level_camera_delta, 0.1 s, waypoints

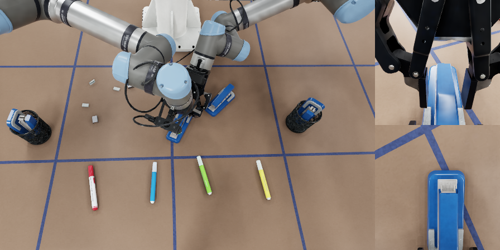R 23 743 397, 11 96 25, -92 0 40, 42. L 28 790 418, -29 71 -65, -92 0 40, 77. Camera 807, 4 91 42, 100 -5 0

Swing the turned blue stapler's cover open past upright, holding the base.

R500500500500500500501 L497502490500500500460
